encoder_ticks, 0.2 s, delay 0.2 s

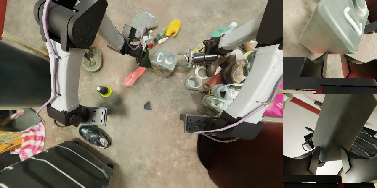R joints -8 156 78 -24 -63 50, 347 -165 181, 5 90 -44, -89 -16 -42, 56. L joints -22 149 71 17 61 19, 321 -8 165, -12 -90 -42, -81 -16 57, 36. Camera 67 5 741, 11 5 -99, 7 -100 -4
1955,3822,2941,1779,1327,2616,56,1793,3743,2856,2240,2747,2264,36

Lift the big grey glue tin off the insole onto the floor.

1979,3807,2920,1807,1251,2635,51,1774,3740,2890,2255,2802,2283,34
